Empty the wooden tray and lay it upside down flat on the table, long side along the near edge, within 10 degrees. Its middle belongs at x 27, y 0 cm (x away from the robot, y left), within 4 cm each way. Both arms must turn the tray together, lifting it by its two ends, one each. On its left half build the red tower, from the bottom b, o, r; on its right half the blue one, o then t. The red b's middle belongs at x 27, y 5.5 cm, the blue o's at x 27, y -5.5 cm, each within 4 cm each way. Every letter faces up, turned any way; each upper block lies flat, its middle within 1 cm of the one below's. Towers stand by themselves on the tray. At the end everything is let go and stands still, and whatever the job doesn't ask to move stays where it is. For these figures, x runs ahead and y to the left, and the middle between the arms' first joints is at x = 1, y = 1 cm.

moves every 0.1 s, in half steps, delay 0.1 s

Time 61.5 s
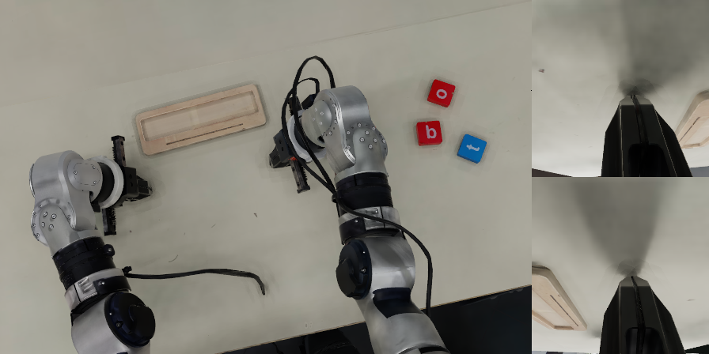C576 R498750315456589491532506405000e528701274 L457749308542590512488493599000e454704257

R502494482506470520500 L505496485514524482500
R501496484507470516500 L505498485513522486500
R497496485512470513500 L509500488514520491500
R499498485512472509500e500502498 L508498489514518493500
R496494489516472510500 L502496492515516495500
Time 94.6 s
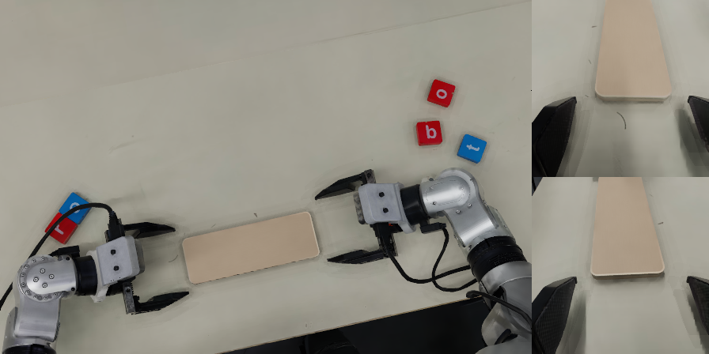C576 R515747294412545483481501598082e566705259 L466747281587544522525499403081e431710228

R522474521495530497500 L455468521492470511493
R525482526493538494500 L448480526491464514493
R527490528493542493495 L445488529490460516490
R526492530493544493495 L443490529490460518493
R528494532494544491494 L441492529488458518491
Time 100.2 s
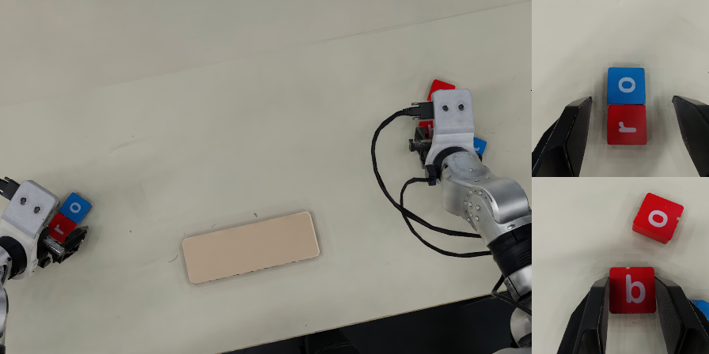C576 R554750329494577564600500510031e571698259 L431744295535576555585500447058e424699227

R493474496500496500490
R489446494500490500490
R464448478500482502490
R441464467502478502490
R427482458502476502490
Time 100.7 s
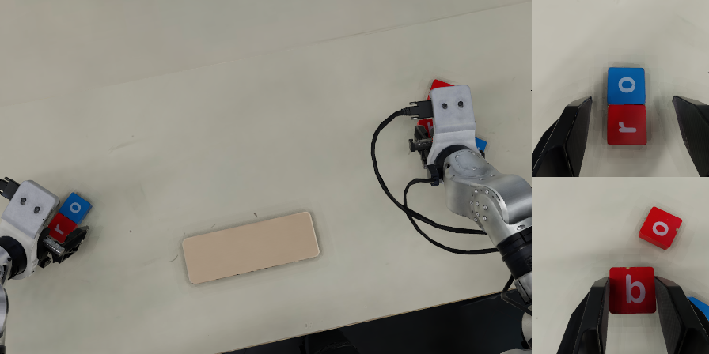C576 R551744327490577563599499517031e573695258 L431744295535576555585500447058e424699227

R429486459502476500490
R429488459502476500490
R428490454500476500490
R452496468500484500490
R450500465498484502490e495518497
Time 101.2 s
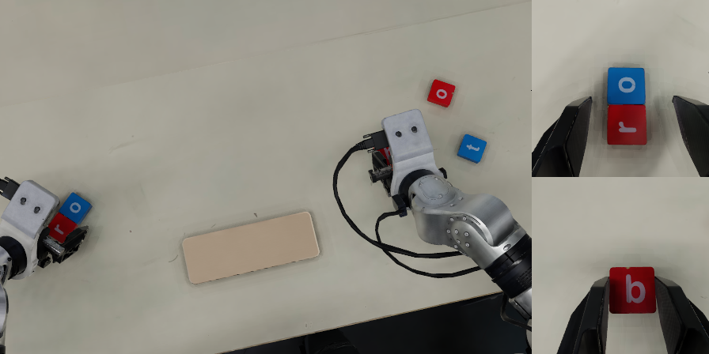C576 R537742319479576561594500533031e574695257 L431744295535576555585500447058e424699227

R445500462500482500490e492524498
R428496454500476500490
R455492472502484498490
R453496470500484500490
R445498462500482500490
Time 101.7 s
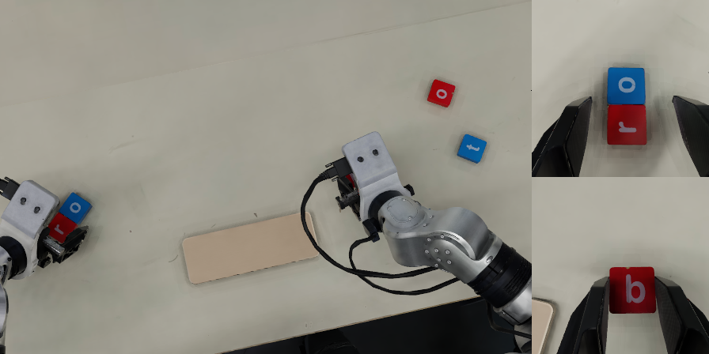C576 R525741312470576558589500546031e572699257 L431744295535576555585500447058e424699227

R426498452500476502490
R450500463500482500490
R452500464498482500490
R445500460498480498490
R427500450498476500490e464530515
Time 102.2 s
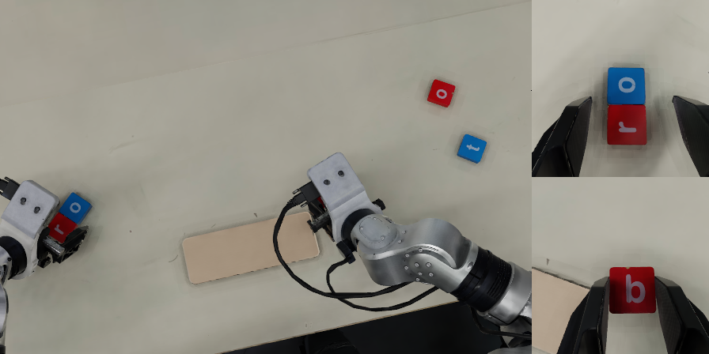C576 R513741304463576553582500557031e569702259 L431744295535576555585500447058e424699227

R453502462498484500490e474526507
R455502462498482500490
R448498463500480498490
R427500450500474500490
R453504462498482498490
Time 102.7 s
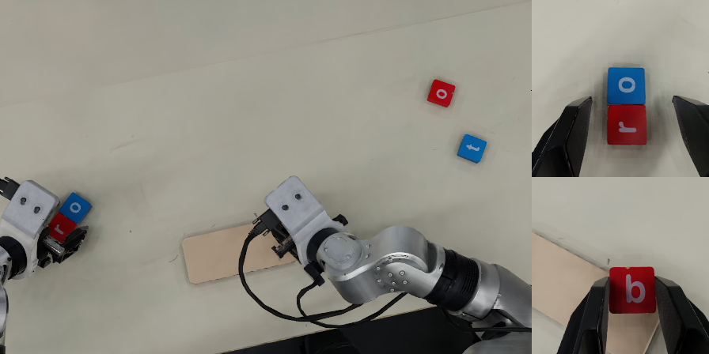C576 R500740297455576547573500569031e562706262 L431744295535576555585500447058e424699227

R455508460498482498490
R453508462498480498490
R443508458498476500490
R458510467498480498490
R474510478500488498490
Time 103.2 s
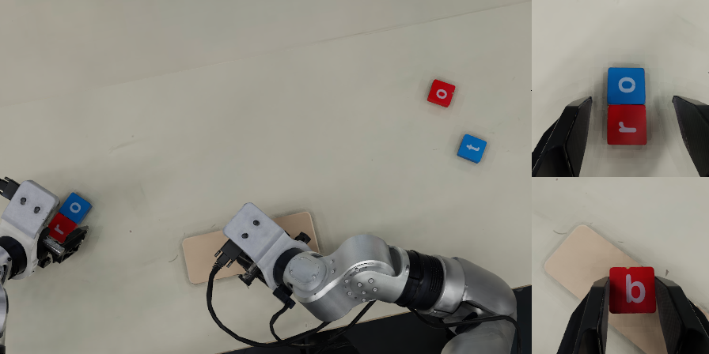C576 R489741289448576540561501579031e555709265 L431744295535576555585500447058e424699227

R479510481500490498490e480514496
R479510483500490500490
R479510483500488500490
R484508489500492500490
R483508484498490500490
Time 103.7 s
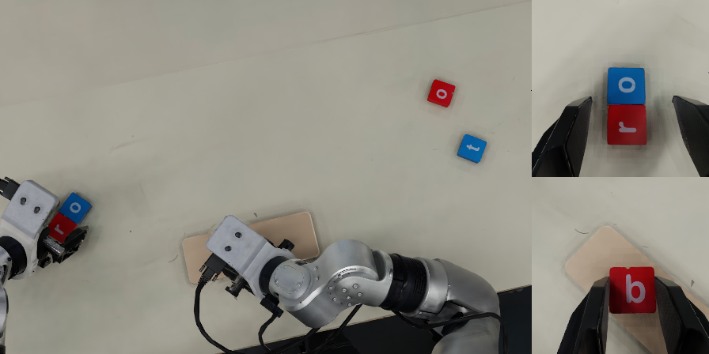C576 R484742286446576536556500583031e551711266 L431744295535576555585500447058e424699227

R483506484498490500490
R482506486500490500490
R482506486500492500490
R488506489
R493504493
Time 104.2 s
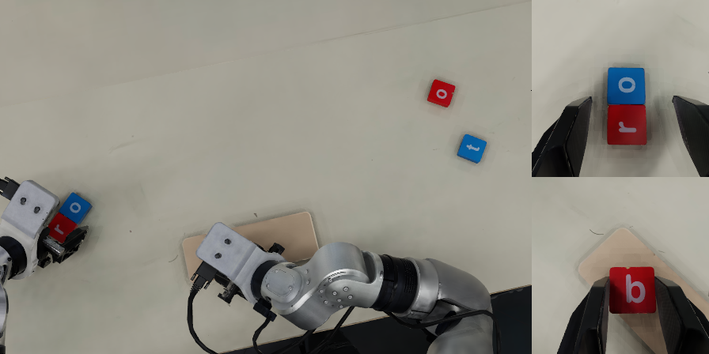C576 R481743284444576533551500586031e549711266 L431744295535576555585500447058e424699227

R497502493
R497500493
R495500493
R497500493
R499500496
hold
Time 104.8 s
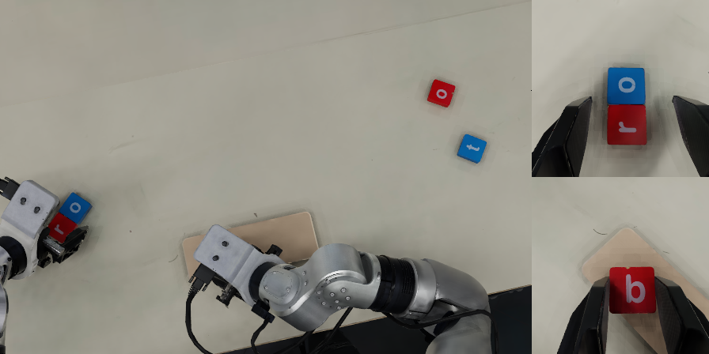C576 R481744284444576533551500586031e548712266 L431744295535576555585500447058e424699228

hold
R489506506 L507510514502504500500
R478512516500504500490 L513520527
R479516520 L511524527
R488518518 L503526517497502504500
R496518511 L500524508
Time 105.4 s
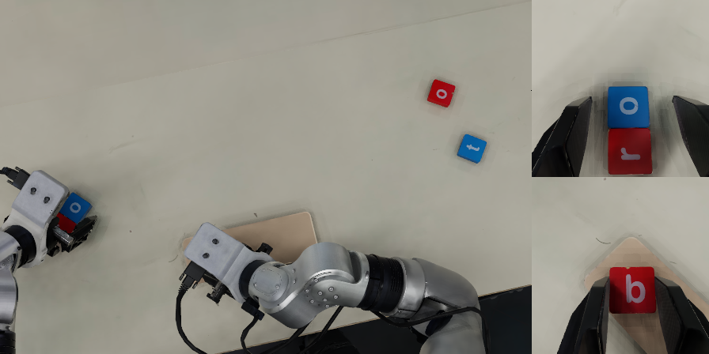C576 R478745284444576532551501586031e546712266 L433746299536574556584501445058e426701231

R496516509 L501524504
R497512505 L498516500
R499506504 L498506500
hold
hold
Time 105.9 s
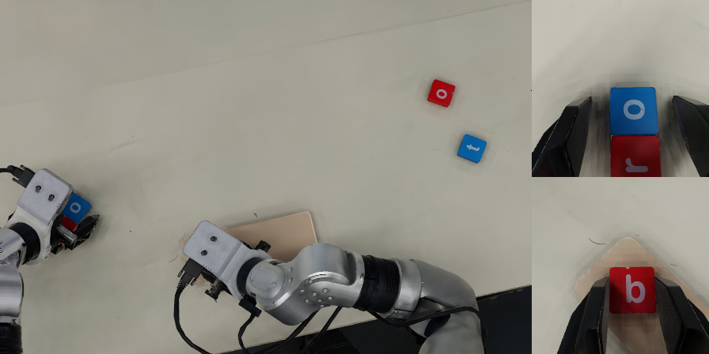C576 R477748286445576533551500586031e545713266 L433750301535575555583501445058e427702233

R500502502500502500522 L500502500500502500460
R500502502500502500522 L500502500500502500460
R502502502500502500516 L500500500500500500473
L502500500500500500487
L502500500500500500487
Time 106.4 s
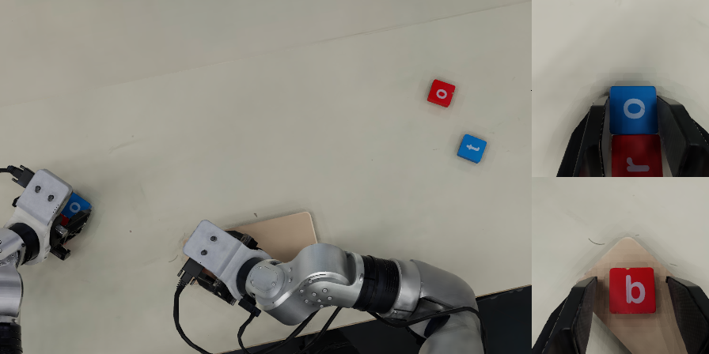C576 R477748286445576533552500586051e545713266 L433750300536575555583501444031e427702233

L500500500500500500487
hold
R507478506502508500500 L500484500
R514458511504516501500 L500466500
R536458524505524503500 L517456495
R554472536507528504500 L536456495
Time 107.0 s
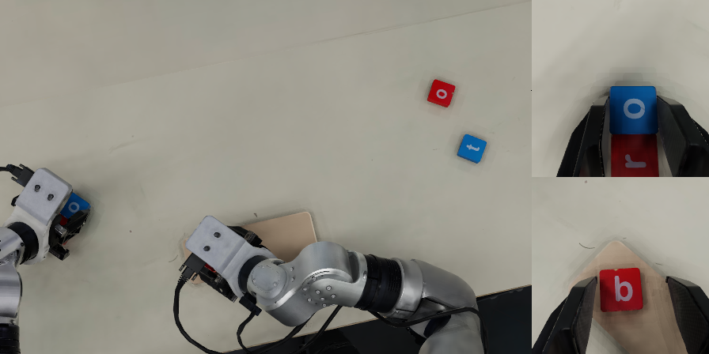C576 R479745288447576539557498582051e546713266 L433747300535576554583502444031e426701232

R555486538507526504500 L542466494
R555486542507526506500 L547482489
R558488545509526506500 L551490488
R562488547509528506500 L556494487
R561488549511528506500 L559494490500498498490
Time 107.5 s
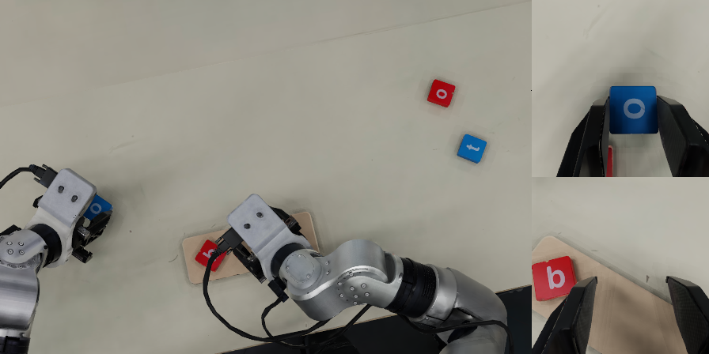C576 R492743296456573552573496568051e554713262 L443742298536576555583502444031e425700230

R563488550511528506500 L562496488
R563488550511528504500 L560496488
R563486550511528504500 L558496485
R565486552511528504500 L560496486
R565490550509528504500 L556498485500498500490
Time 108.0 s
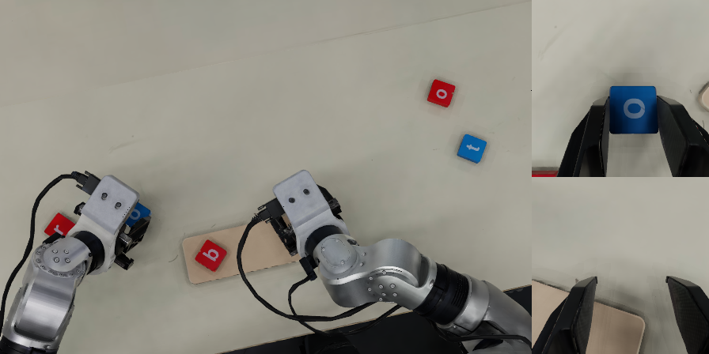C576 R506742305466569564586494551051e561712258 L456741296536575555583501444031e428704231

R569490553510530502505 L558498485
R573492554510530502505 L558498485
R571492551510530502500 L556498485
R573492552510530502500 L554498485
R575490552510532502500 L556498485500498500490
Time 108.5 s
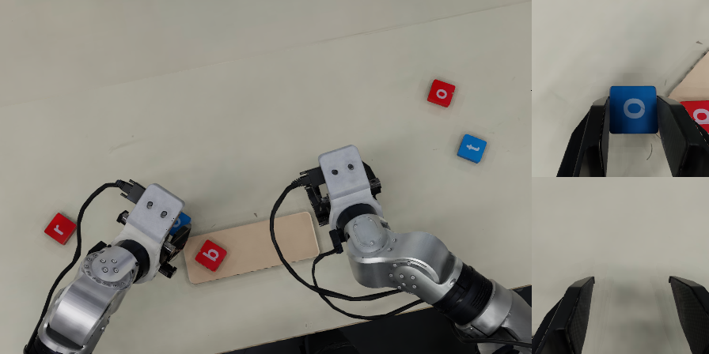C576 R520742314479564574595494532056e566710255 L469741293536575555583501445031e433710234

R575492552510530502500 L556498485
R575492552510530502500e502504492 L556498485
R579492553512532502500e499506496 L557500483
R577490551510530502500 L557500483
R578492549510532502500 L559502484497498504490e544514515
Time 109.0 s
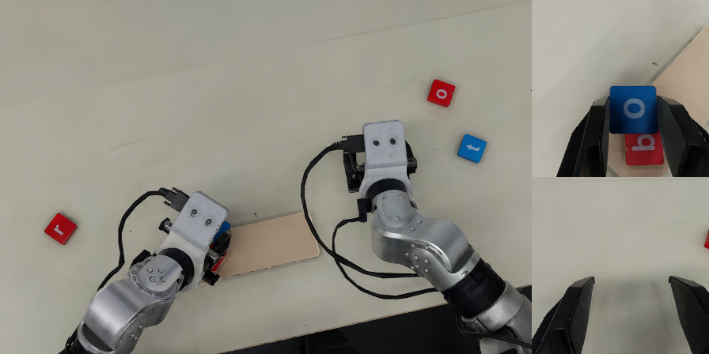C576 R534742324495560580599495510056e566711254 L482740291536575556584501446031e444717237

R577494551510534502500 L565504481
R566492544512530500500 L566506479
R559498539510528500500 L560510478
R554500534510526500500 L551514482
R550500533510526502500 L553514482
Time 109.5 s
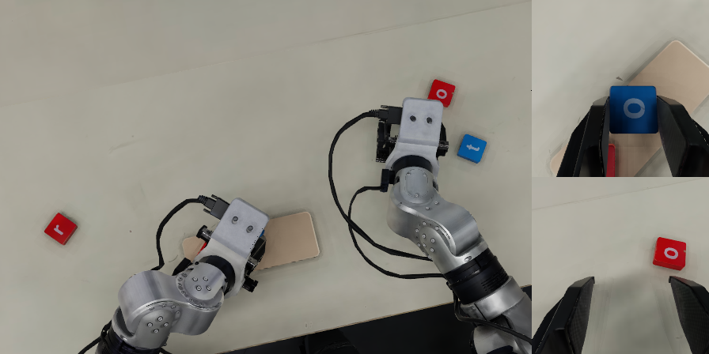C576 R546742332510556582599496491056e565711255 L492740289533575557585503448031e452720240

R541498527508520500500 L542512486e506500501
R532498521506518499500 L533510488e493496503
R527498518506516499500 L530508486
R525498515506514501500 L531506486499504496490
R523496515506512499500 L526504491
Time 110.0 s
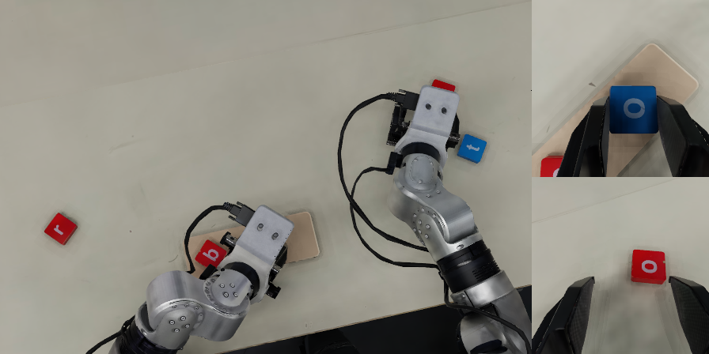C576 R553745337522553582597498475056e561713257 L499742288532576557585503447031e454720241

R521496515506510499500 L524504491e493494507
R520496514504510499500 L522506490e488492508
R520498512504512499500 L523506488
R514496511504508499500 L525504489
R511494506504504499500 L516502493
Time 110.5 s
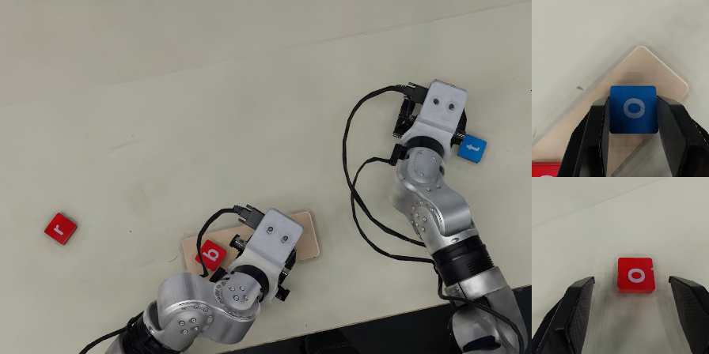C576 R556746339528552581595499468056e559713258 L502743287533576557585503447031e453719242

R507490506 L513500495
R503488505 L511498494
R505490505 L511498494
R505490505 L507498495
R503492505 L507500495e493496503
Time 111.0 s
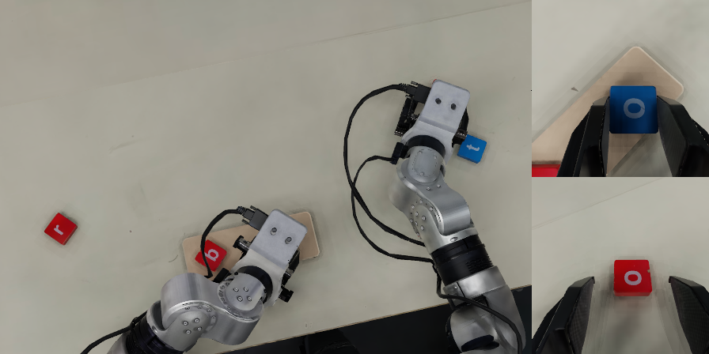C576 R557746339529551581594499467056e559713258 L503743287533576556585503447031e454719242

R502494502 L505500497
R502494502
R500496502
hold
hold
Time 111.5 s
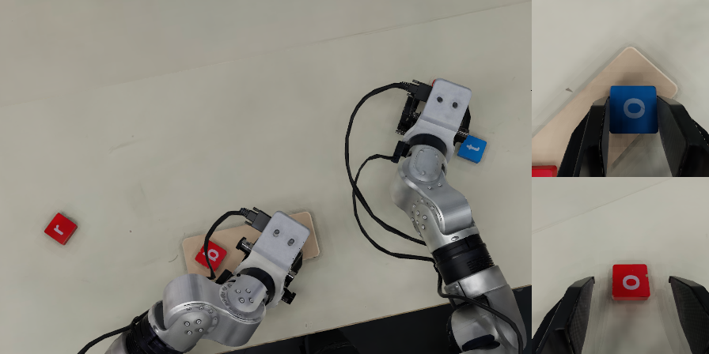C576 R558745339530550581594499466056e559713259 L504743286534575556584502446031e453719242

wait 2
R504510511 L506506511
R510522522 L512512523500498500490
R512530521 L509518526
R510534512 L507520518
R507530506 L502518511
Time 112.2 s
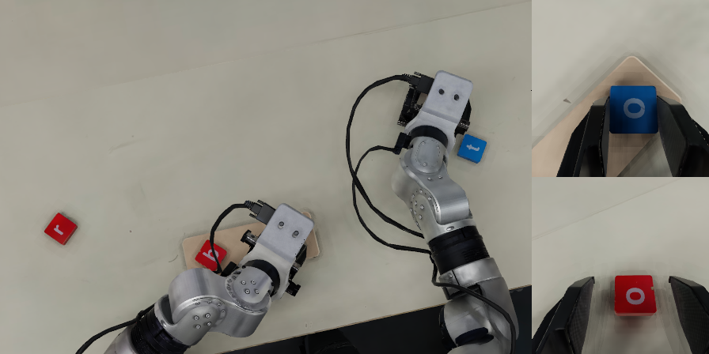C576 R558746343529549582594500467056e557712261 L505744289534575556585502447031e454718244

R504526503 L502518509
R500520498 L501512506
R498512498 L497508504
R496506499 L497502504
R496508499
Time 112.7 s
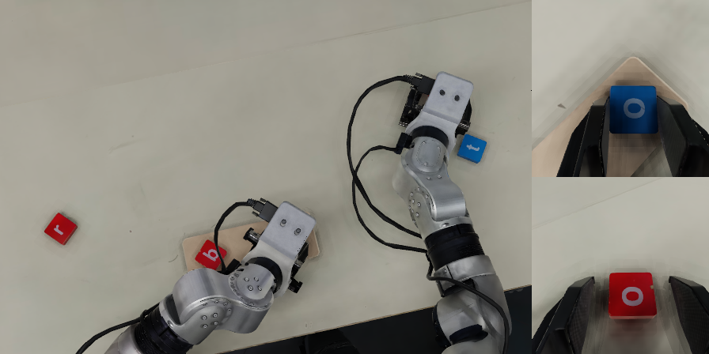C576 R560750344530550582594499466056e555713262 L506747290534576556585502447031e454718244

R496508497498500500463 L498502502500498500521
R498506498498500500463 L498502502500500500521
R498502500500500500475 L498500502500500500516
R498502500500500500489
R500502500500500500489
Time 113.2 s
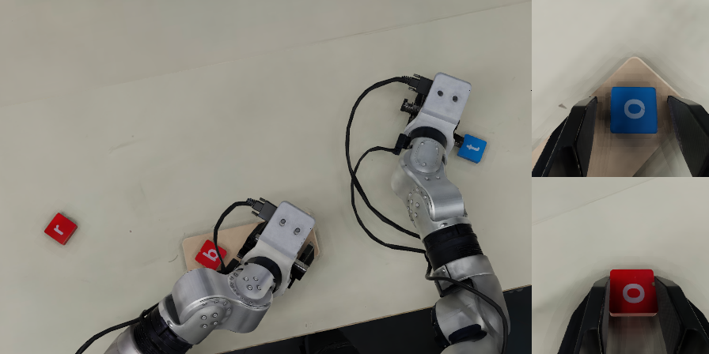C576 R559751344530550581594499466031e555713262 L506747290534575556585502447051e454718244

R500502500498500500489
hold
R496474497498494500490 L486478499502500498500
R495448495500490500490 L474456499505500497500
R475446483502482502490 L452458496507500495500
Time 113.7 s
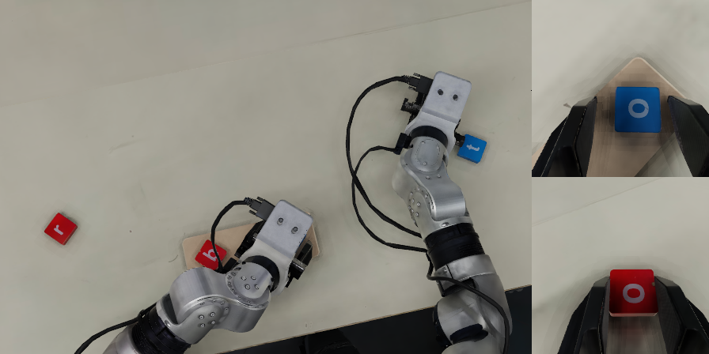C576 R559749344529550582595498468031e556712261 L504746290533575557585502447051e452718243

R457462471501476504490 L436474495507502493500
R447476462501474504490 L421488496507502493500
R462480476502482502490 L451488500507502493500
R459482473504482503490 L453486502510502492500
R454488464502478502490 L445488501510502492500
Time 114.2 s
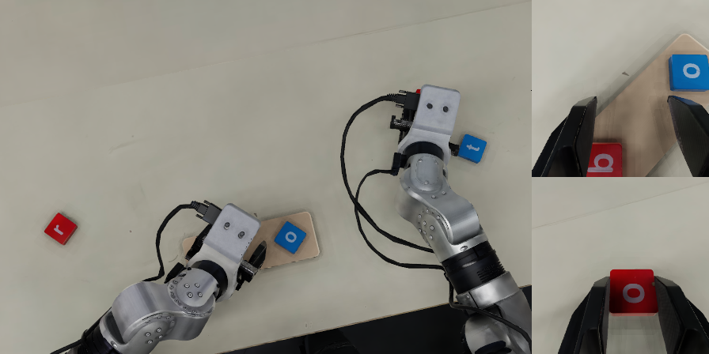C576 R551743338515551585599498483031e563712256 L490742289536572560585502447051e440715237

R443492451502474502490 L420492504511498494500
R456490468502480502490 L452486506510500492500
R456490468502480500490 L449486508510500492500
R453492462502478500490 L440486506510502492500
R441494449502474500490 L415490505511500496500
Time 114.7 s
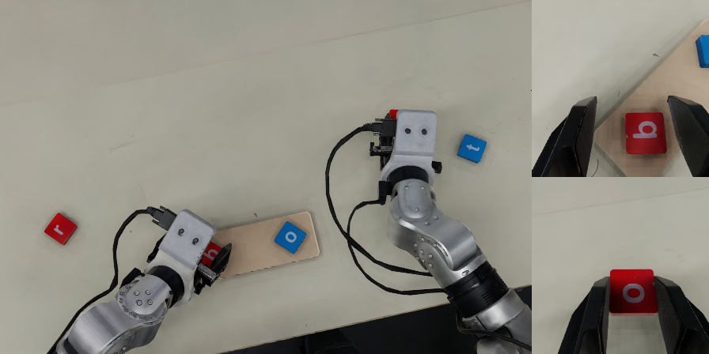C576 R542742330501550586600499500031e566713251 L477742289539568562585500447051e431710228

R458492465502482502490 L443488507511500496500
R458490465502480500490 L441486508511498496505
R455494460500478500490 L433488507511498494505
R443494449500472500490 L409490508513498497500
R458494465502480500490 L437488509511500496500
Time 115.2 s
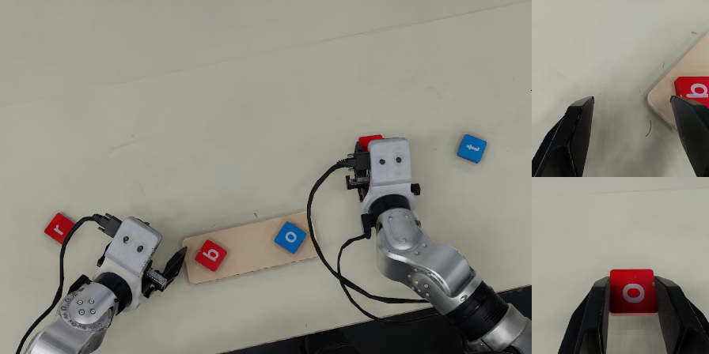C576 R531742321486551585599500516031e568713247 L463742288541564565585499447055e425704219

R459496463502480500490e499508484 L434486511513498497500
R454498458500478500490e499508484 L427488507511498496500
R441496449500474500490 L405490505511498496500
R460492465502482500490 L431488506511498498500
R457498460500480500490 L430494504511498498500
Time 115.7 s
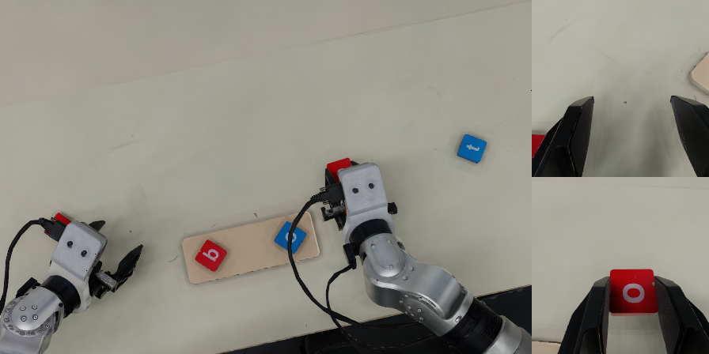C576 R520741312472550582595499533031e568714245 L448741289544558569585498447055e423701214

R452498455500476500490 L424498503511498498500
R440498445500472500490 L403502502511498498500
R458500459500480500490 L430500502508498500500
R456500456498480500490 L438504502508498500500
R449500451498476502490 L445506501511498498500
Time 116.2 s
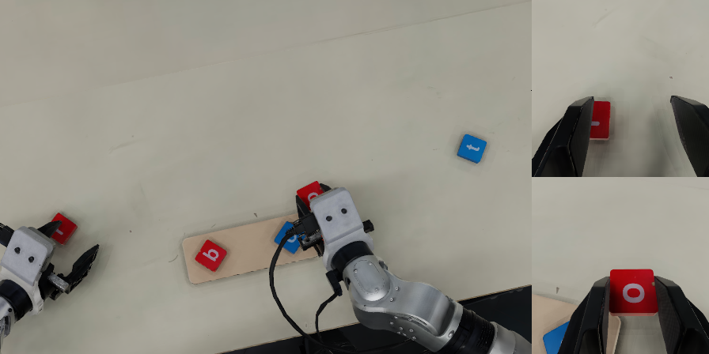C576 R510741304460550577588499547031e568714244 L435743289546553572585498447055e424702214

R438498444500472502490 L436512501511498498500
R435498442500468502490 L451506498506498501500
R431500439500466500490 L470502498
R442502445498470500490 L486496497
R449504449498472500490 L488494500
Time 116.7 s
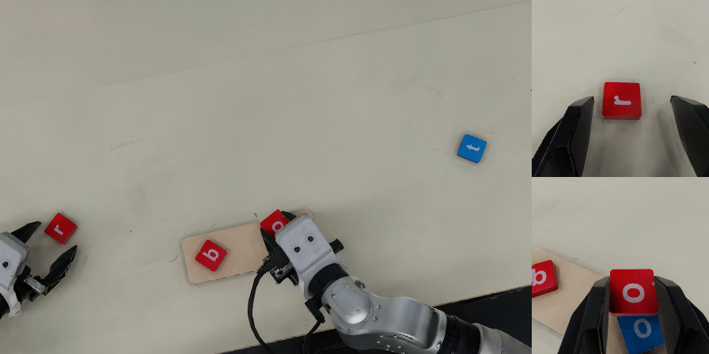C576 R497740294444549567576499565031e566715246 L428745289547549574585499447055e425704217

R456504454498472502490 L490494500
R459504459498474502490 L490494500
R468502467498480502490 L492494500
R473504472498482502490 L494494501
R479504475498484502490 L496496501
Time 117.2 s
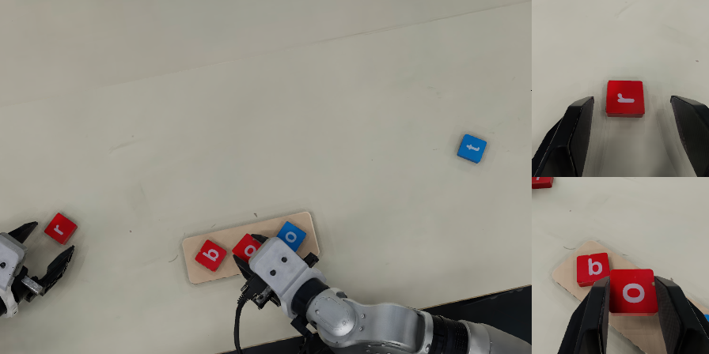C576 R489740287434550556564499577031e564716248 L427745289546549574585500447056e425704217

R482504478498486502490
R485504483498490500490
R485504485498490500490
R485506483498490500490
R487506483498490502490
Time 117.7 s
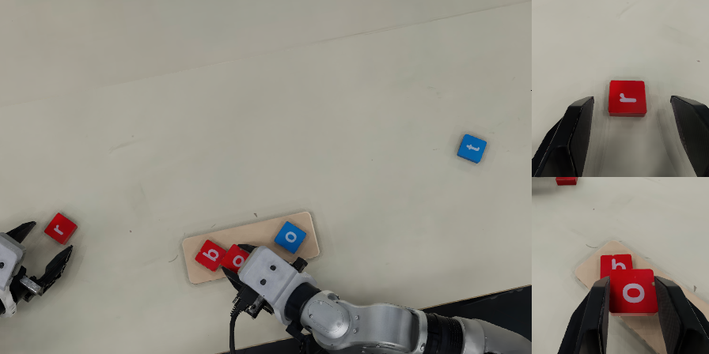C576 R485741283428550549555498583031e563716250 L427745289546549574585500447056e425704217

R490504488498492502490
R495502493
R499500496
hold
hold
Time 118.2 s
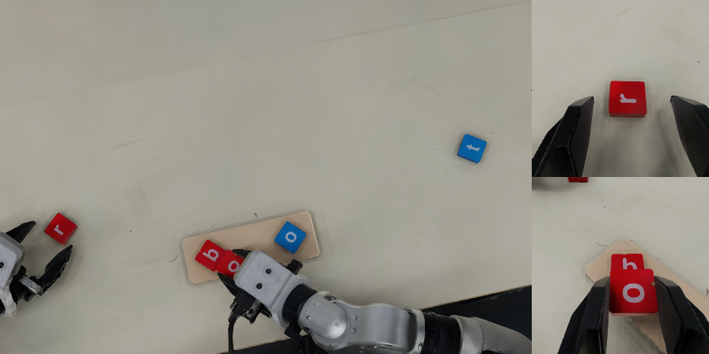C576 R484741282426550545552499586031e563716250 L426744289546549574585500447056e425704217

hold
hold
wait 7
R481504512 L507512514500502500500
R462508525 L515522528500504500500
R459516528 L516530524
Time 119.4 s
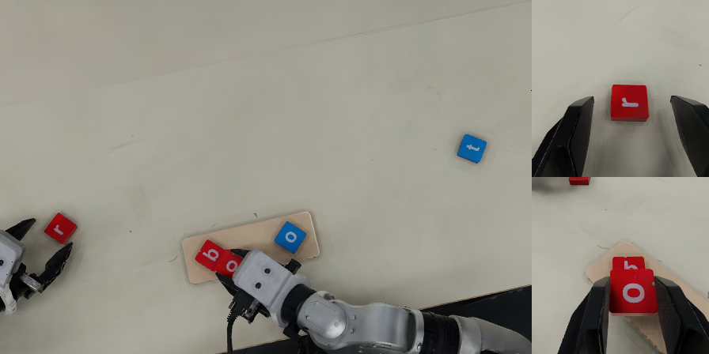C576 R482741283425549546552499586031e562716251 L427744291546548575585500447056e425705218

R471526521 L512536511496504501500
R485528511 L508532502
R490526508 L508530502
R495518505 L505522497
R495510503 L507514497
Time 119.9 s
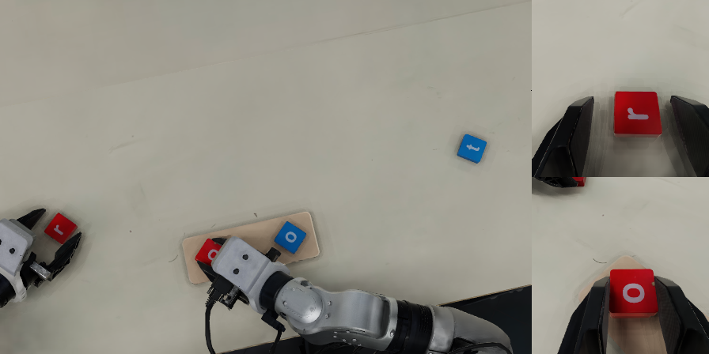C576 R477745286426550545552500585031e556718253 L428749294547548574584500446056e427707223

R498504502 L507508497
L509508498
R498502500500500500523 L509508498498504500462
R498502500500500500523 L509508498498504500462
R498500500502500500516 L504506499498502500475
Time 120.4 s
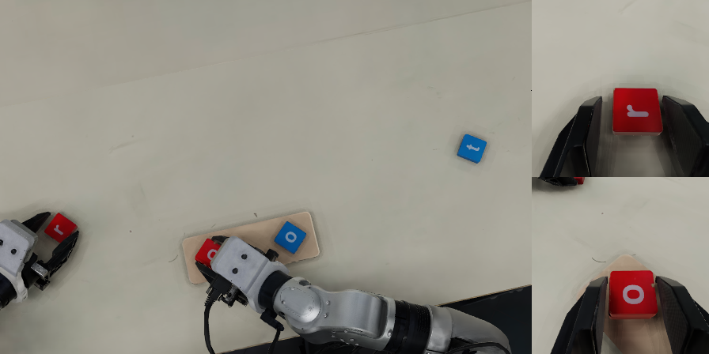C576 R477745286426550545552500585043e555719253 L428750294548548574584500446037e428708224

L504504499500502502488
L502504498498500500488
L502502498498500500488
hold
R509480504500510500500 L500490498
